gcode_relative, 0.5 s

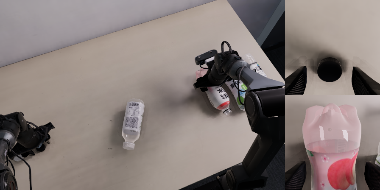R 352 -401 44, 14 -10 -98, 1 -99 11, 74. L 358 270 21, -3 0 -100, 35 -93 -1, 54. Camera 1 18 945, 40 -16 -90, -36 -93 0

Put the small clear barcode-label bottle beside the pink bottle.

T1 G91 G1 X-15.8 Y77.0 Z77.1 A2.9 B-0.1 C-7.5 S75.1
T2 G91 G1 X-43.6 Y31.2 Z80.4 A2.1 B-10.9 C-8.5 S55.2
